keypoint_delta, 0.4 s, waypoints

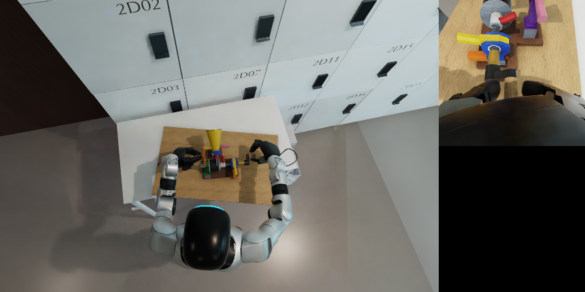R 159 1096 384, -71 70 -3, -9 -5 100, 26, tips -27 68 135, -27 100 127, -55 42 57. L -66 1066 366, 99 3 10, -9 66 75, 14, tips 24 71 127, 29 94 125, 56 43 50. Camera 1181, 1 93 36, 100 -1 0

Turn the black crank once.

R500502500501501493499501505t500501500i500500500m500500500 L500500500501491490498509510i500500500
